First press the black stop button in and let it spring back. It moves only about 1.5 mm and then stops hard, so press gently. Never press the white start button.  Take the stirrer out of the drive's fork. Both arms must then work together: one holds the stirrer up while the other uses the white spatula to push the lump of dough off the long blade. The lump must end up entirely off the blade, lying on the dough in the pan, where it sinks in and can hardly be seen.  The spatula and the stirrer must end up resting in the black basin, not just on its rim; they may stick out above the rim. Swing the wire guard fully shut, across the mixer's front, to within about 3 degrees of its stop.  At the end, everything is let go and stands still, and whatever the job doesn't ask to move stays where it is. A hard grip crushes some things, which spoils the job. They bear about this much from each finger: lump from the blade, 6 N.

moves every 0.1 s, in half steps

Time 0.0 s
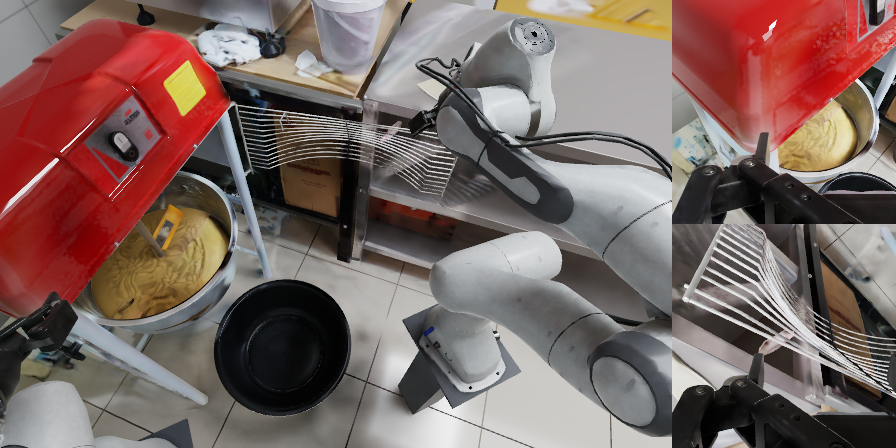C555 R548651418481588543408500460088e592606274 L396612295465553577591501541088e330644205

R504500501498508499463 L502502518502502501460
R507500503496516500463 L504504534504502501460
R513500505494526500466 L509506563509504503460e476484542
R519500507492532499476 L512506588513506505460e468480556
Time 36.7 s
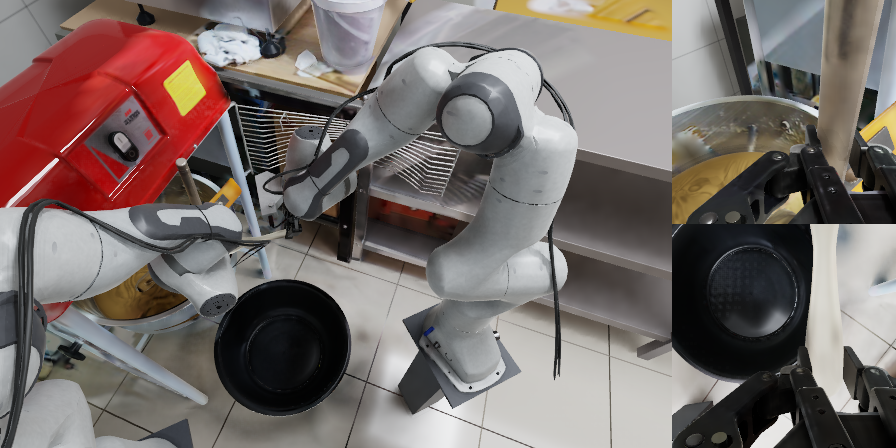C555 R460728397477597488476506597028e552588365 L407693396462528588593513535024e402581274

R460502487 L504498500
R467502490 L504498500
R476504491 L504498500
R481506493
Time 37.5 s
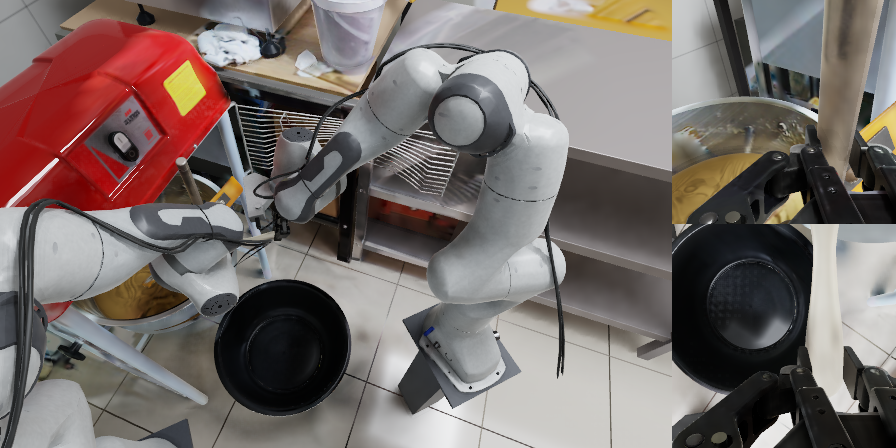C555 R453727395476596489477506597028e549589367 L408693397463528589593512535024e402581273

R492508493 L497502497
R497508497 L497502497
R501508498 L497502497
R501508498 L497502497
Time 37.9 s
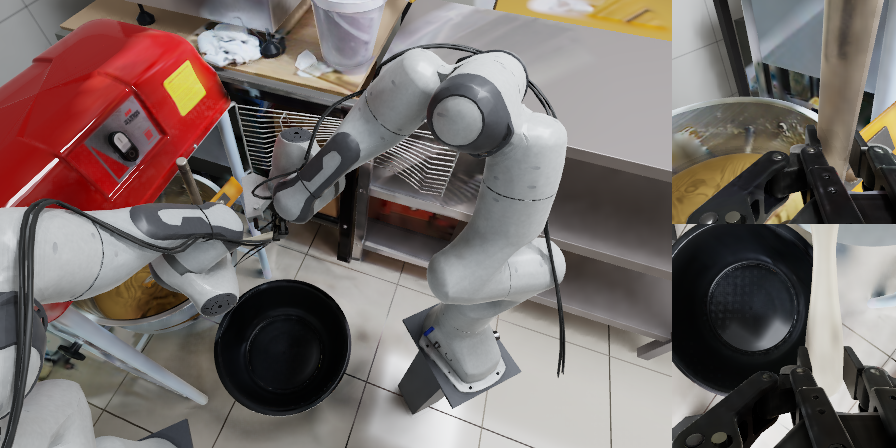C555 R452727394476596488477506597028e548589367 L408693397463528589593512535024e402581273

R501508496 L497502497
R500506496 L497502497
R500504496 L497502497
R501504496
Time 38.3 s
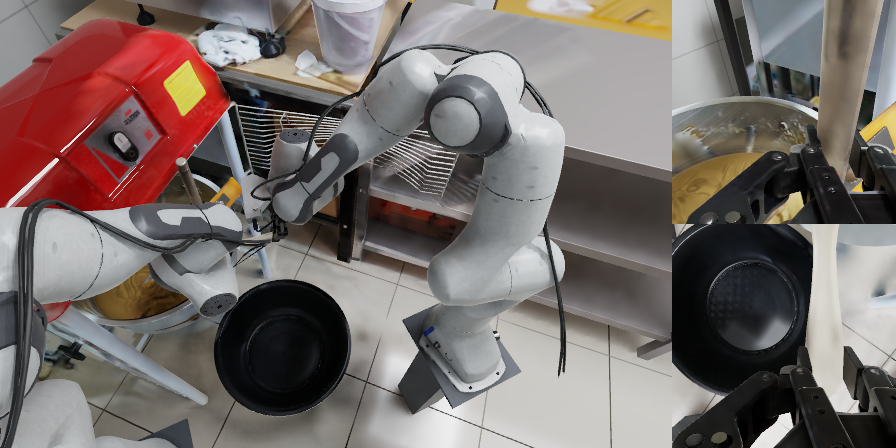C555 R451728394476596489477506597028e547590367 L407693397463528588593512535024e402581273

R503502497
R505502498
R504502500
R504500500
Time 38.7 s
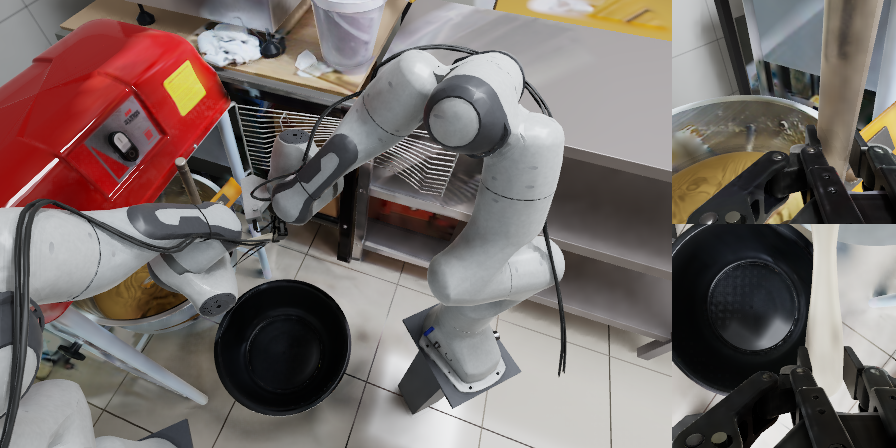C555 R452728394476596488477506597028e547590367 L407693396463528588593512535024e401581273

hold
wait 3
R518498504
R533496508
R562492512
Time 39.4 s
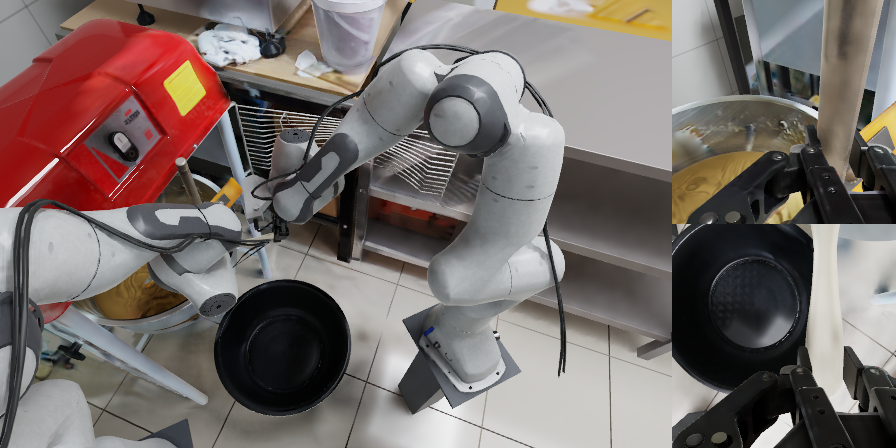C555 R453729395477597488477507597028e548589367 L407693396463529588593512535024e401581273

R587488513
R594486512
R601480493506490500490
R602476474509486499490
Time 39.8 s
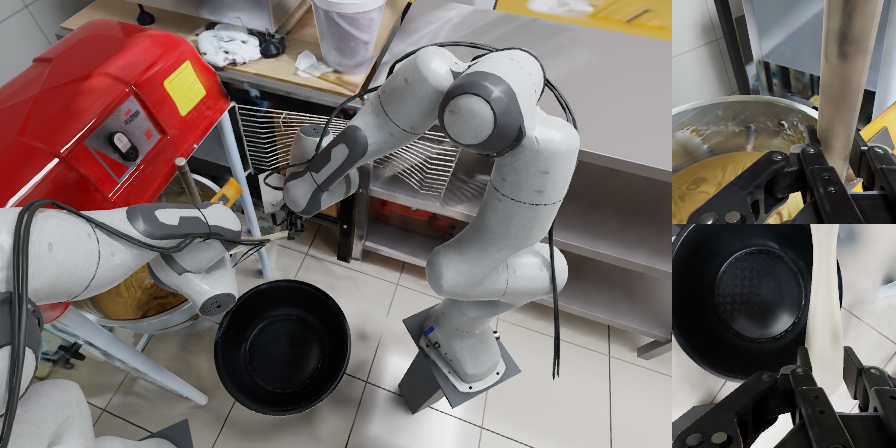C555 R463728395476596484476510597028e553587363 L407693396463528588593512535024e401581273

R596476465511482498490
R597478453515478495490
R596480444518476492490
R596480438521474491490
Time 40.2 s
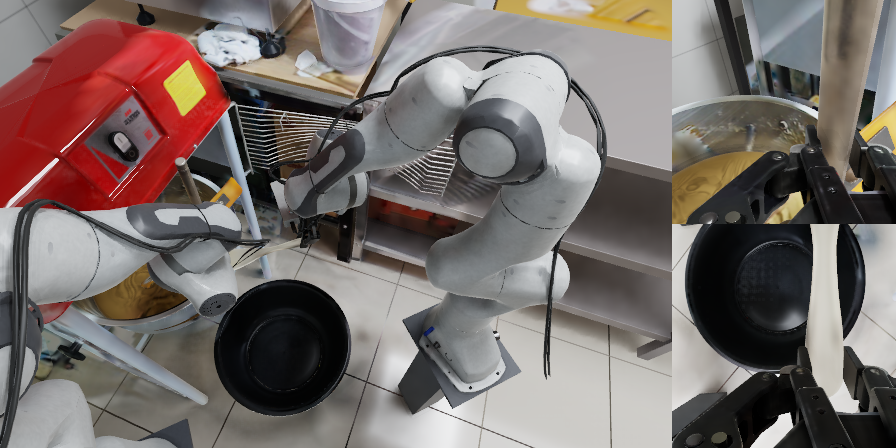C555 R472725386476595481467510594028e553582347 L407693396463528588593512535024e401581273

R580484462522480491490
R578490463524480492490
R576496458522478493490
R569502458518480496490
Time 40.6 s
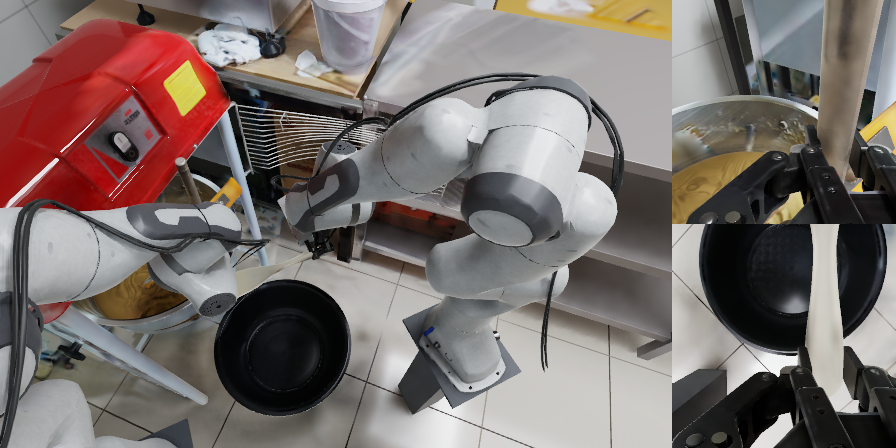C555 R481725377481597485457506590028e551581326 L407693396463528588593512535024e401581273

R556528463517484496490
R542552473515488495490
R530562481514492497490
R518578485509496499490
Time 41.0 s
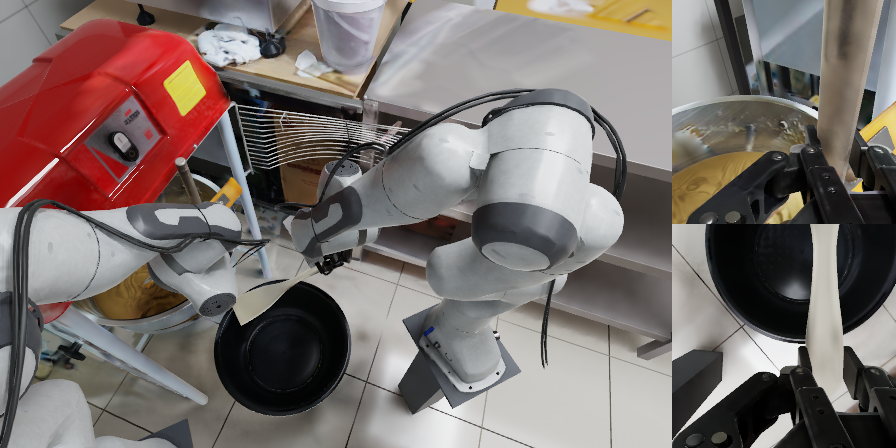C555 R486730371486599490451502587028e551581323 L407693396463528588593512535024e401581273

R509590488507500498490
R497600486
R487582482496504505490e487530713
R486596469494506504490e450548680
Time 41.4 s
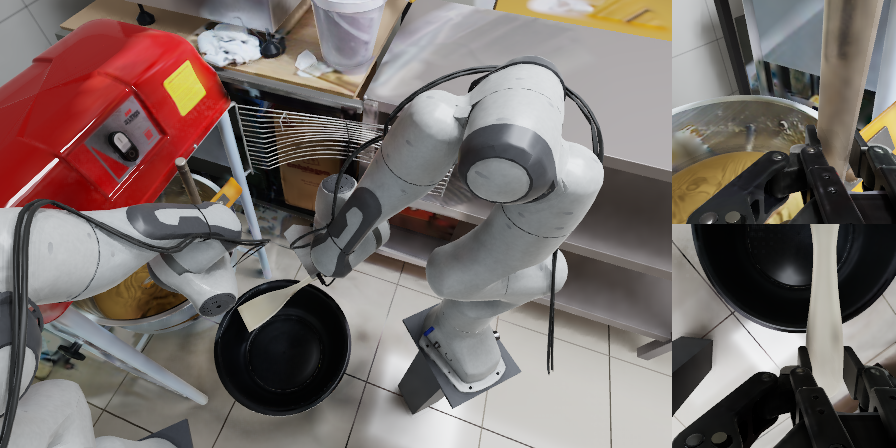C555 R487739372489599494450500587028e549582344 L407693396463528588593512535024e401581273

R488612457495504502490e411562635
R489620455498504499490e378572591
R489594466e392560554
R484594475504502500490e383566533
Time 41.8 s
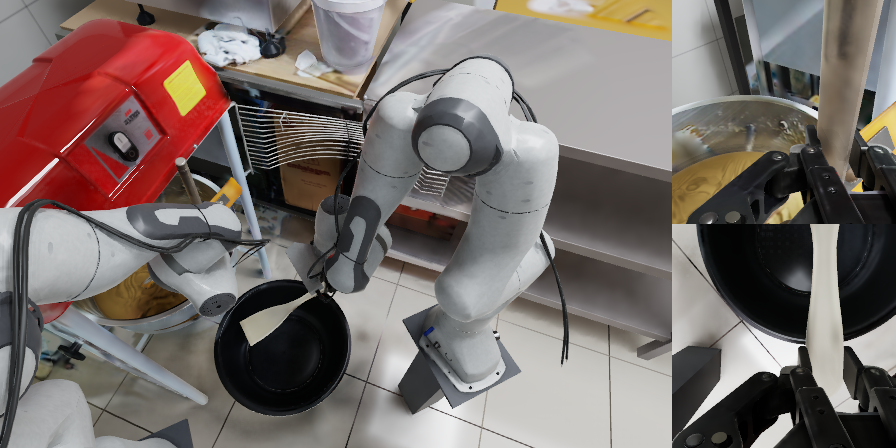C555 R487752366491599492451503587028e539589358 L407693396463528588593512535024e401581273

R481594482507502498490
R482598485507502498490
R485576490
R484580492
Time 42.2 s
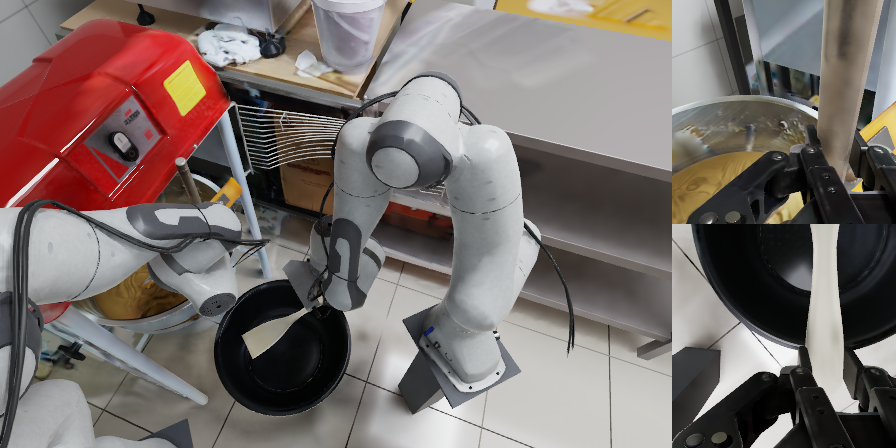C555 R486763362494600493451503587028e525597359 L407693396463528588593512535024e401581273

R484584496504502501490
R484592496506502500490
R488574498506502502490
R485580499506502502490
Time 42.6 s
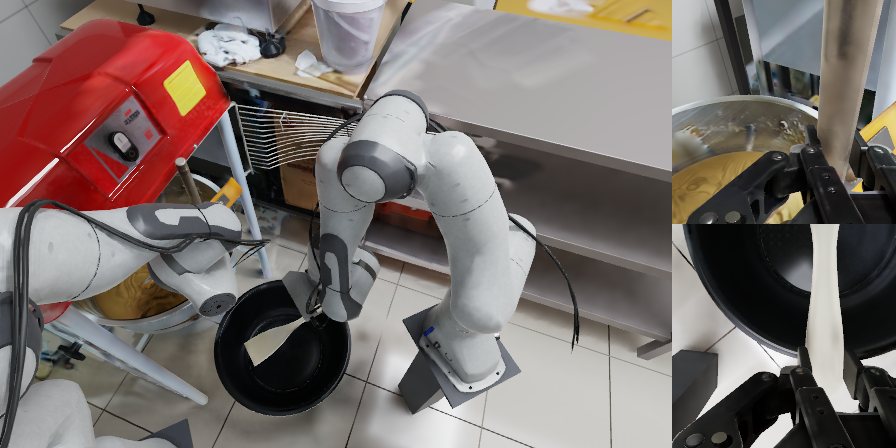C555 R485776360496600494450503587028e514609361 L407693396463529588593512535024e401581273

R487584501505504504490
R487594506504504506490
R489576507504504506490
R491582507502504505490
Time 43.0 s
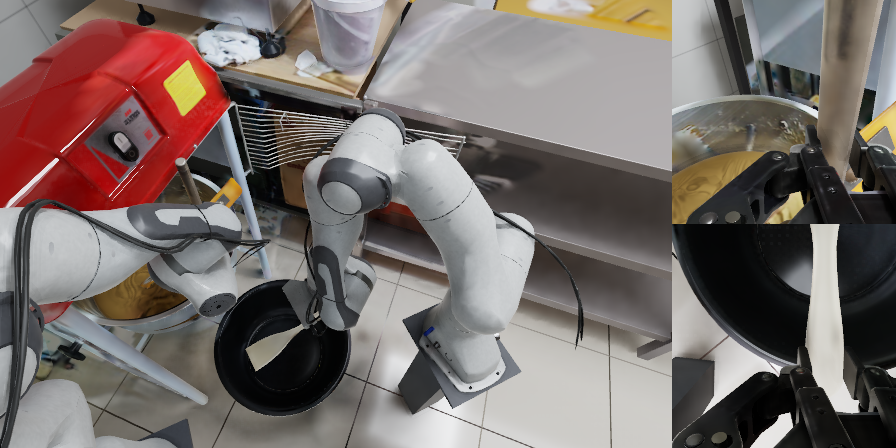C555 R484787360496600494451503587028e506620364 L407693396463529588593512535024e401581273

R488586508504502506490
R486594510504500508490
R486574510504500508490
R488580508504498508490
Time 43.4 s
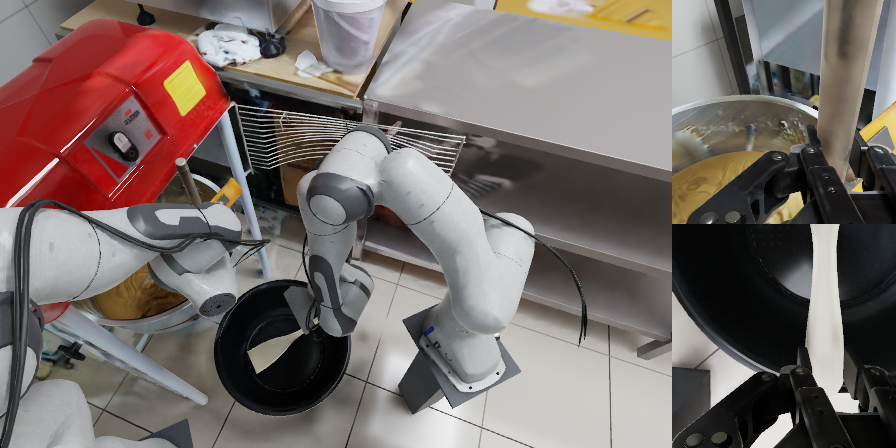C555 R483799360495600494453504588028e501632367 L407693396463529588593512535024e401581273

R488584508504498508490
R486592510504496508490
R488574510504496508490
R488580508504496508490
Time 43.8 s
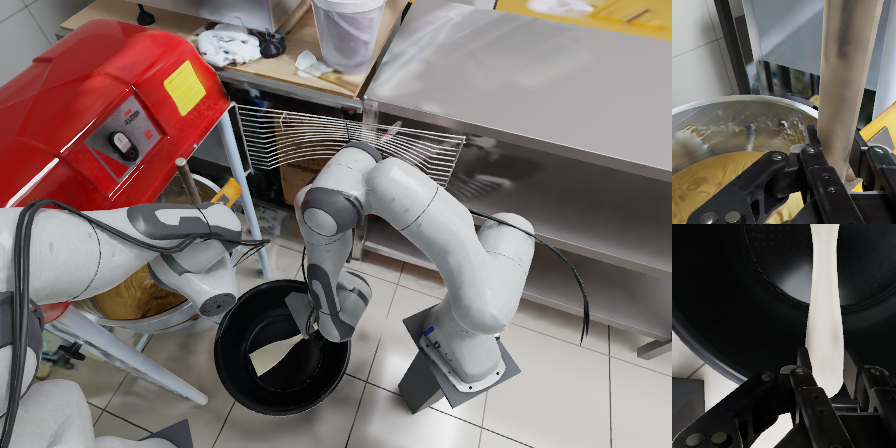C555 R483809360495600493454504588028e499643368 L407693396463529588593512535024e401581273

R488584508504496508490
R488592508503494510490
R488572508503494510490
R491578507504494508490
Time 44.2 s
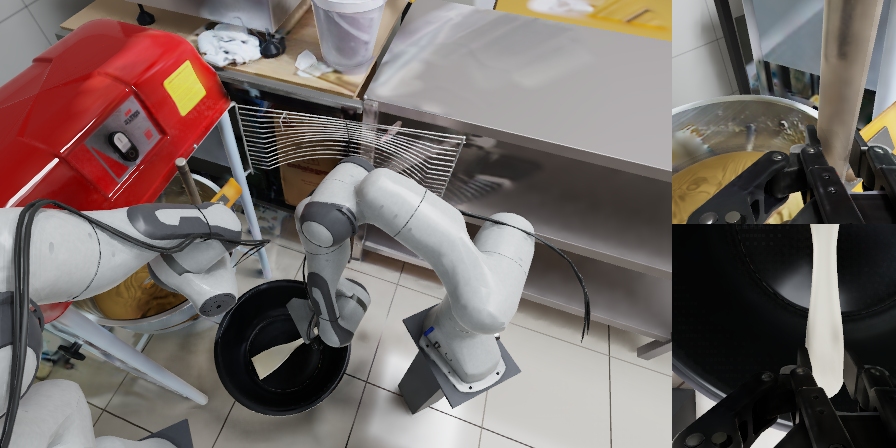C555 R483822360495600493453504588028e497656369 L407693396463529588593512535024e401581273

R492584505504496508490
R489592507504496508490
R490574505504496508490
R492572505504496508490
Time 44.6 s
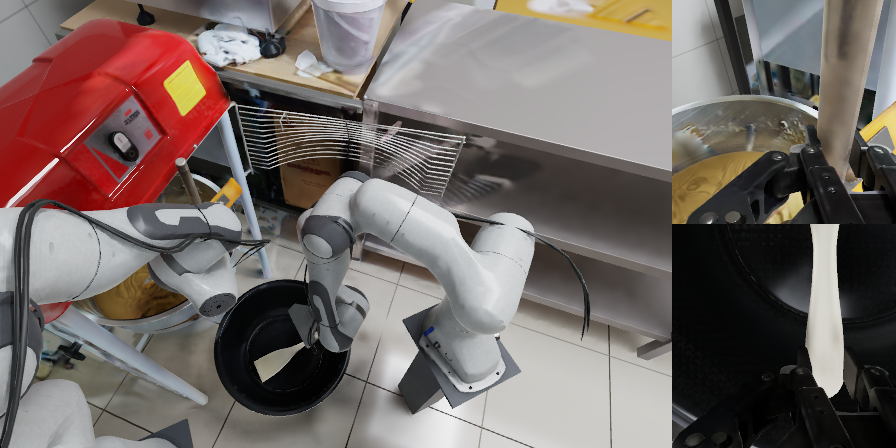C555 R483833360495600493453504588028e497667369 L407693396463529588593512535024e401581273

R490566505504496508490
R489560507504496508490
R490554505504496508490
R492548505504494508490
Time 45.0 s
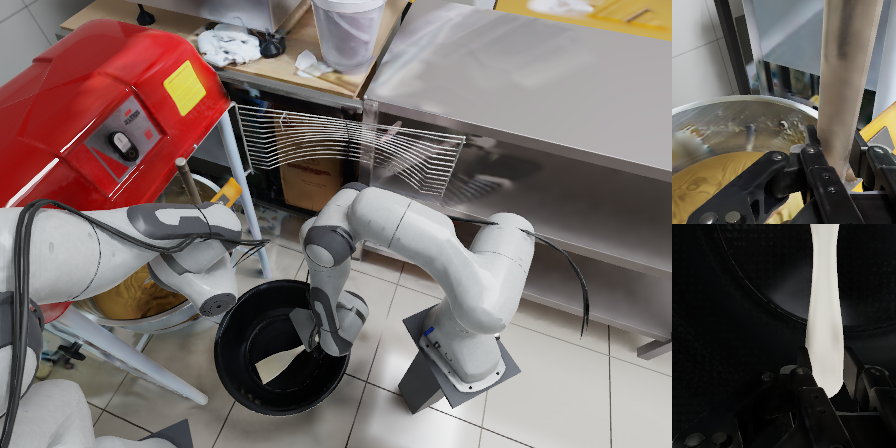C555 R483842360494600494454503589028e498675369 L407693396463528588593512535024e401581273

R492536504502494505490
R492530504502496505490
R492524504502496505490
R495522502502496505490
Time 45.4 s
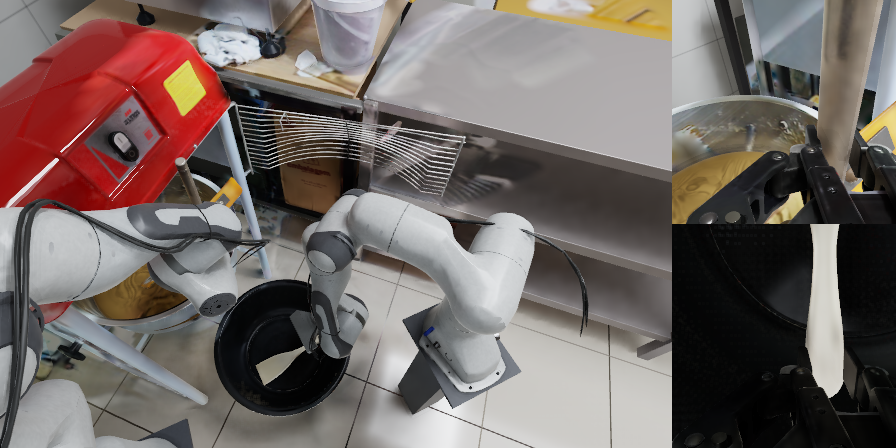C555 R482846361493600494453502588028e499680368 L407693396463528588593512535024e401581273

R495520502500496504490
R497520501501496503490
R497516501
R497512501
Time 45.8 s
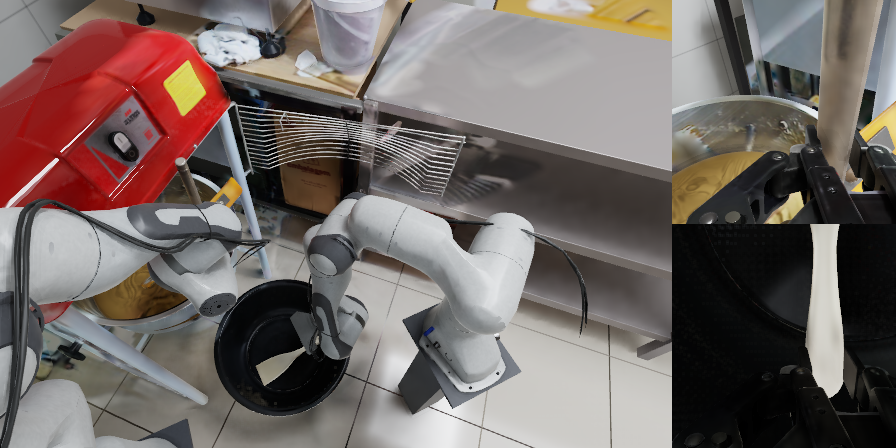C555 R482849361493600494453502589028e500683368 L407693396463528588593512535024e401581273

R497506501
hold
hold
hold
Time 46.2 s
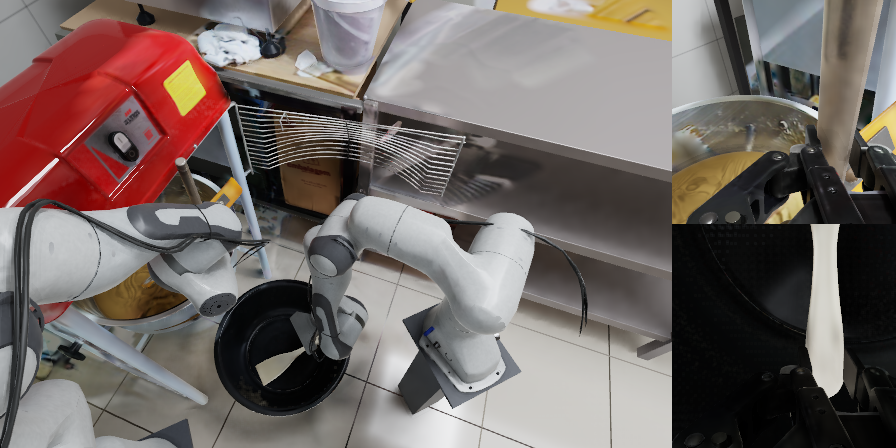C555 R482850361492600494453502588028e500683368 L407693396463528588593512535024e401581273

hold
hold
hold
hold
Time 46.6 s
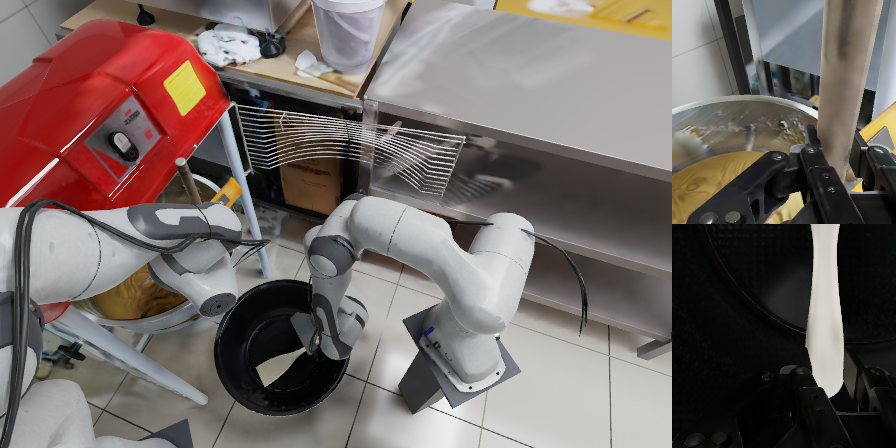C555 R482850361492600494452501587028e500684368 L407693396463528588593512535024e401581273

hold
hold
R500498500501500503518
R500498500501500503518
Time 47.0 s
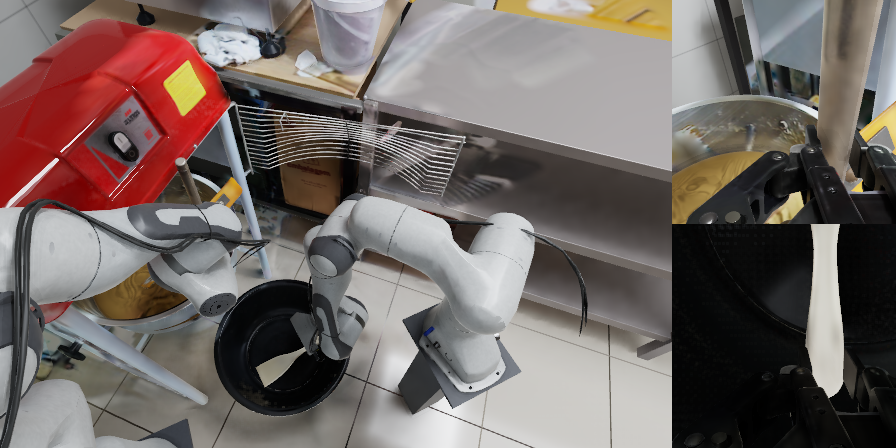C555 R482850361492600494451501587031e500684368 L407693396463528588593512535024e401581273

R500498500501500503518
R500498500500500500512
hold
hold
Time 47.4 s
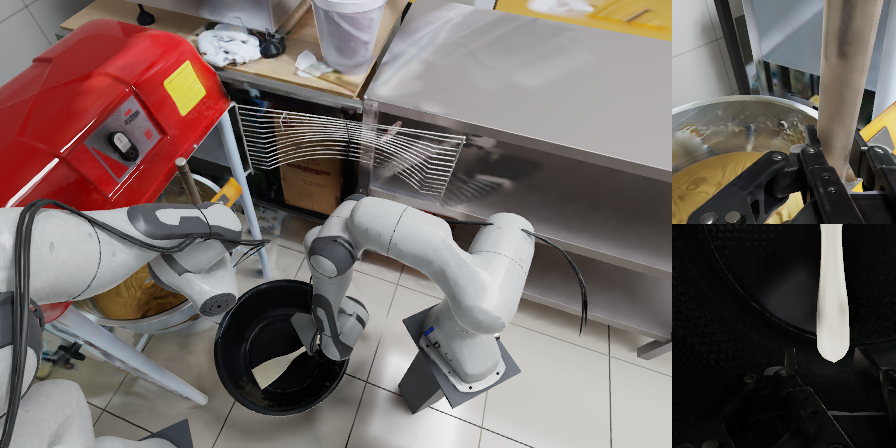C555 R482850361492599495451501587046e500683368 L407693396463528588593512535024e401581273

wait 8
R500474500
R500450500
R498402499499498502500
R500362500
R503330499501498503500
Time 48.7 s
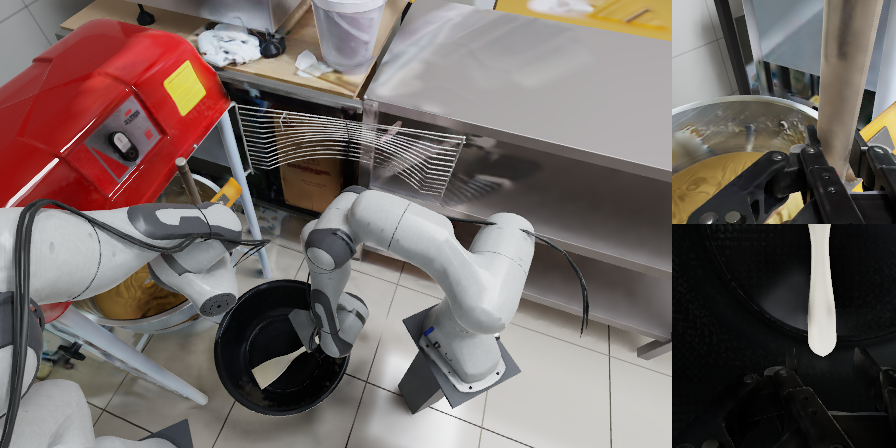C555 R480840362490599495451499587046e499675369 L407693396463528588593512535024e401581273

R509312499
R514354497
R519352494499498497500
R524350494
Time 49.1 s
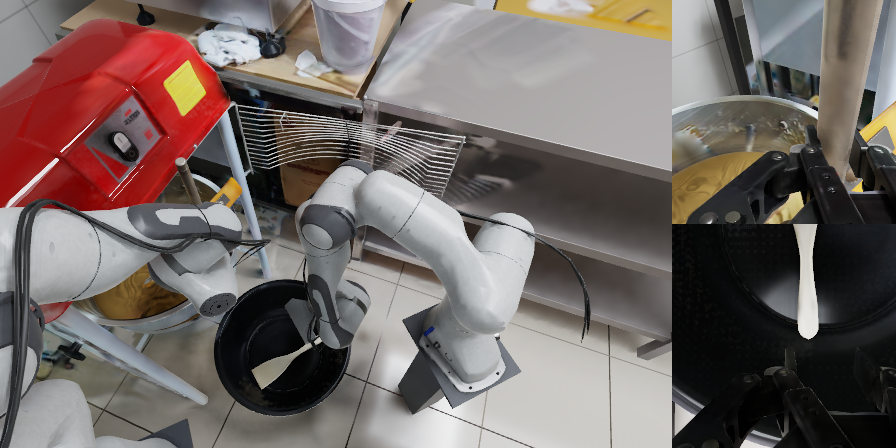C555 R479820362489599496450498586046e497654369 L407693396463528588593512535024e401581273

R526336493500500496500
R524320492
R522360493
R524356492500500494500
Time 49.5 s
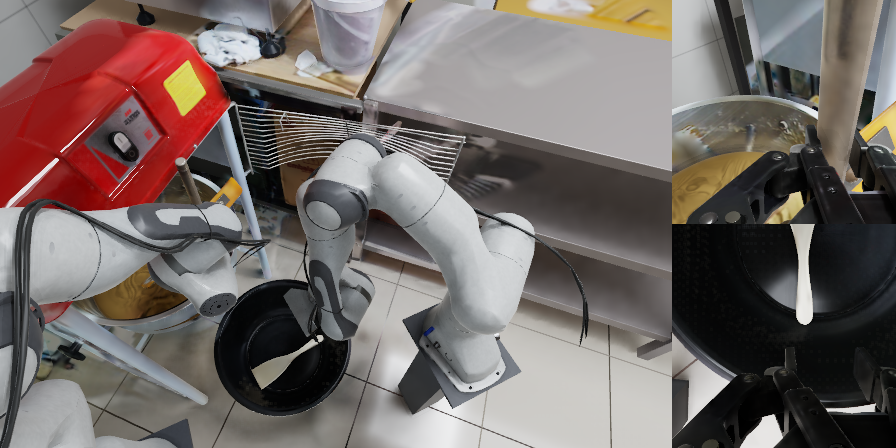C555 R481800361490599497449498586046e501634367 L407693396463528588593512535024e401581273

R524352494501502492500
R527340508500502494500
R528328521500502494500
R533324544
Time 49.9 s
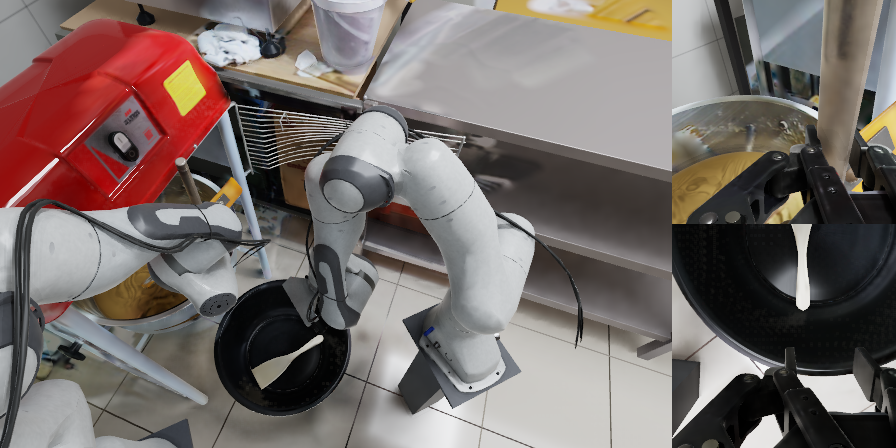C555 R483781363492600497449498586046e510615363 L407693396463528588593512535024e401581273

R531366537
R532370551
R537370556
R537360567
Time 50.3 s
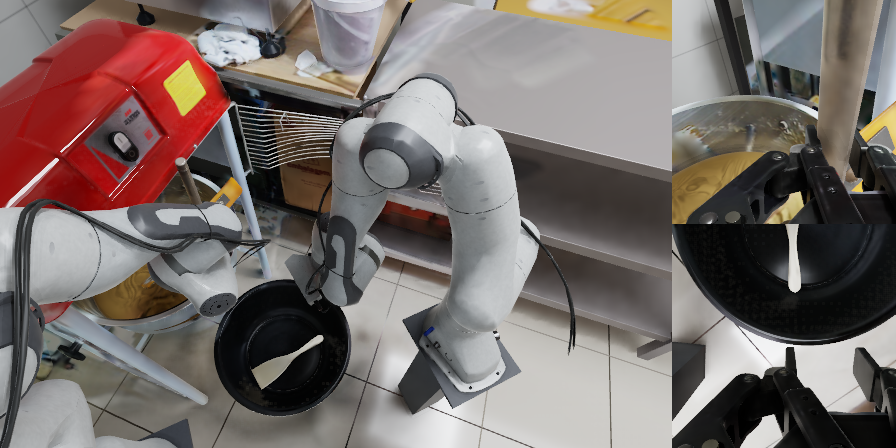C555 R486763370493600496450500587046e526597360 L407693396463528588593512535024e401581273

R537346578e664388427
R541338586e663396394
R531376559
R528374551
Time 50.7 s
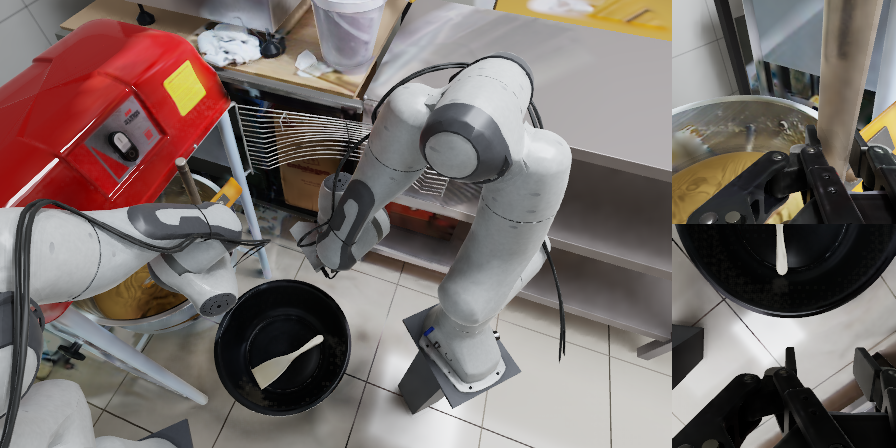C555 R491744382493600496450500586046e545585351 L407693396463528588593512535024e401581273

R530374552
R527360559501504503500
R522344568502510507500
R511332568500516513500
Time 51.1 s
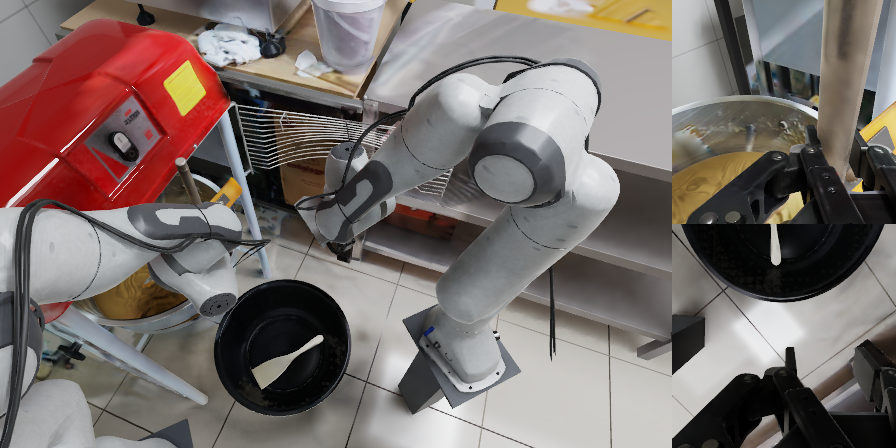C555 R494727390492600496451500587046e558579337 L407693396463528588593512535024e401581273

R504324563496522516500
R499324559496524518500
R495324558495526519500
R494326557495528519500
